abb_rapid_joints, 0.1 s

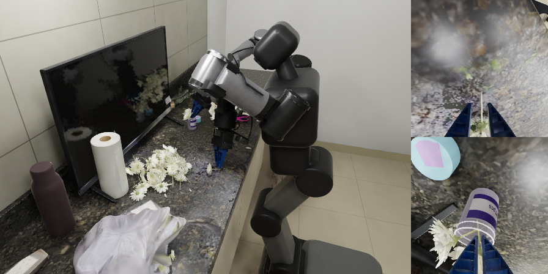R joints 70 -144 -78 -114 92 -44 -83, 458 -123 73, 42 28 -86, -82 53 -22, 4. L joints 52 169 72 -134 -72 -72 -52, 221 174 30, -2 35 -94, -70 66 26, 18. Camera -63 1102 720, 30 -81 -50, -94 -34 0
T_ROB_R: MoveAbsJ [69.6,-144.1,-78.3,-113.8,92.3,-43.6,-82.7], vmax, fine, tool0;
T_ROB_R: g_MoveTo 3.8;
T_ROB_L: MoveAbsJ [52.4,169.5,71.6,-133.6,-71.7,-72.1,-52.1], vmax, fine, tool0;
T_ROB_L: g_MoveTo 17.7;

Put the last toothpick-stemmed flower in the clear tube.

T_ROB_R: MoveAbsJ [68.9,-142.9,-78.5,-114.5,91.6,-44.2,-83.1], vmax, fine, tool0;
T_ROB_R: g_MoveTo 5.1;
T_ROB_L: MoveAbsJ [53.8,170.0,70.1,-134.1,-74.1,-70.9,-53.1], vmax, fine, tool0;
T_ROB_L: g_MoveTo 17.4;
